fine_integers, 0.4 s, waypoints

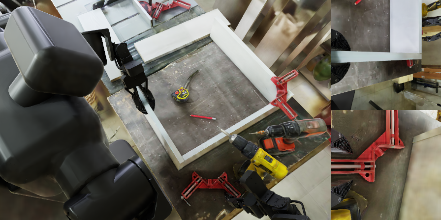R 303 -382 32, -4 50 -87, 100 8 0, 47. L 251 33 103, -12 -72 -69, -99 16 0, 19. Camera 52 -307 950, 27 32 -91, 77 -64 0
30307,-38214,3197,-18456,-19908,-4955,4730,25076,3297,10346,15786,-18568,6813,1852

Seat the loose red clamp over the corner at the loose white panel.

30279,-38246,2153,-18447,-19885,-4928,4726,24967,3188,10150,15817,-18539,6758,0
